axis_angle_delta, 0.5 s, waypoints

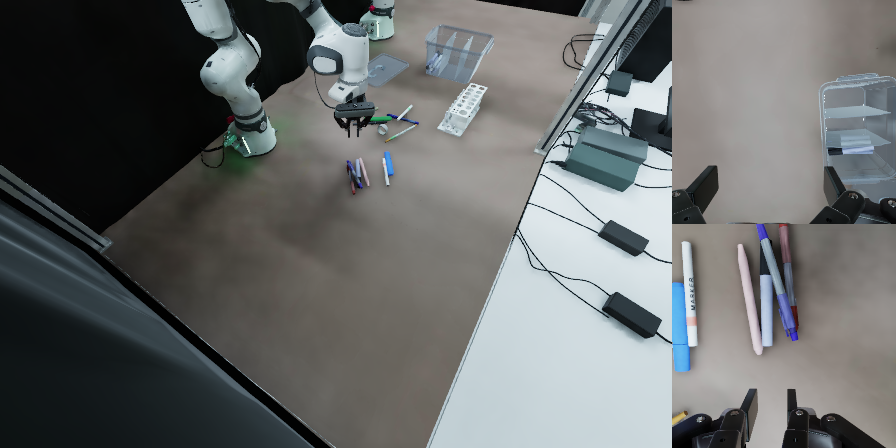R 377 -387 118, -1 -1 -100, -82 -57 1, 28. L 550 524 478, -1 7 -100, -7 -99 -7, 88. Camera 854 -1146 862, -34 44 -83, 83 55 -6

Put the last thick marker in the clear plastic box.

right position: 1.2 0.4 0.0; rotation: 0.88 -0.33 -0.35 0.4; gripper: 2.9
